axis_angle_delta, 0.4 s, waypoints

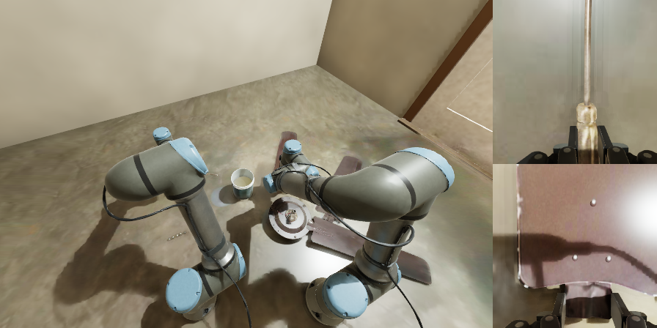R 510 -130 26, 0 0 -100, -16 -99 0, 46. L 590 460 36, 1 0 -100, -100 -6 -1, 21. Camera -75 33 944, 63 4 -78, 3 -100 -2

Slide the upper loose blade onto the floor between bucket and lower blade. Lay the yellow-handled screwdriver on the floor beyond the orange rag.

right position: -0.2 0.0 -1.0; rotation: -0.47 0.81 0.36 0.3; gripper: 0.6
left position: 0.0 0.0 -1.2; rotation: -0.96 0.28 0.04 0.1; gripper: 0.0
